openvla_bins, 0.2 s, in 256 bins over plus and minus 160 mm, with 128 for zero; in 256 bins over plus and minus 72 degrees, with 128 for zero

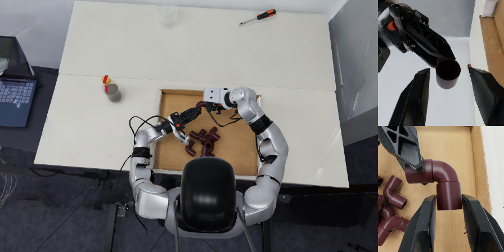R 68 -79 952, -63 9 78, 8 -98 18, 22. L 29 -51 952, 90 -44 5, 6 23 97, 39. Camera 1003, 2 -32 -95

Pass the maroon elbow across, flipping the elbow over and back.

128 128 128 128 128 128 32 128 127 127 128 128 128 30
